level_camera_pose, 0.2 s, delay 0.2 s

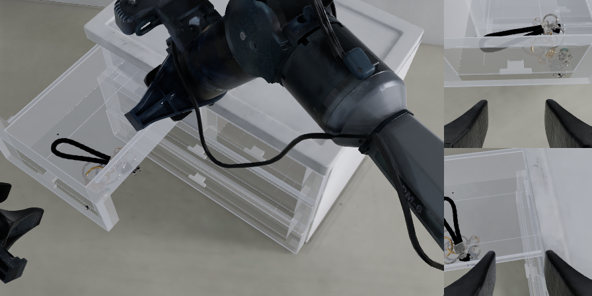R -54 450 364, -43 81 40, 69 1 72, 37. L -224 518 255, 42 69 59, 81 1 -59, 43. Camera 710, 0 84 54, 100 0 0
R486612341457581540569501572037 L444630314542569559581501441043

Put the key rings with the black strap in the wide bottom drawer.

R470613331448582525534493594036 L444632313541570558581500442044
